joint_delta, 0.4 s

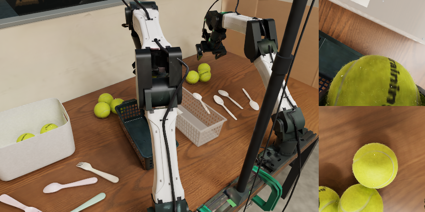R joints -19 141 134 -57 1 7, 545 -448 112, 38 -15 -91, -44 -90 -3, 92. L joints -29 125 135 -93 15 41, 361 13 225, -2 -27 -96, -94 -33 11, 65. Camera -193 437 655, 63 -49 -60, -61 -79 1

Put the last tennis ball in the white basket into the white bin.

L670453461560449415459
